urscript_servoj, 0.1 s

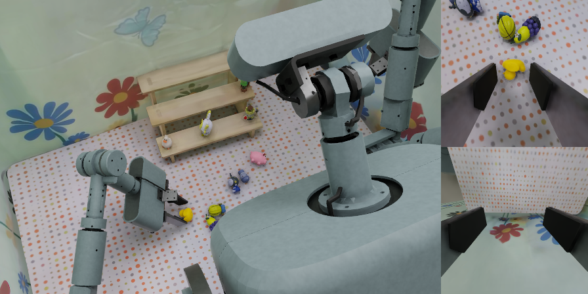R joints -14 109 -90 119 -33 -148 68, 400 -407 250, -3 -2 -100, 100 5 -4, 88. L joints -141 -95 117 -104 -31 105 75, 373 133 35, -18 -49 -85, -93 37 -1, 49. Camera -35 187 1004, 48 -20 -85, -37 -93 0
servoj([-0.2457, 1.8957, -1.5661, 2.0776, -0.5832, -2.5894, 1.1834]) # right
rq_move(1) # right
servoj([-2.4683, -1.6548, 2.0400, -1.8126, -0.5339, 1.8260, 1.3113]) # left
rq_move(114) # left

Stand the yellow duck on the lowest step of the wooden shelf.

servoj([-2.4693, -1.6449, 2.0538, -1.8086, -0.5363, 1.8173, 1.3060]) # left
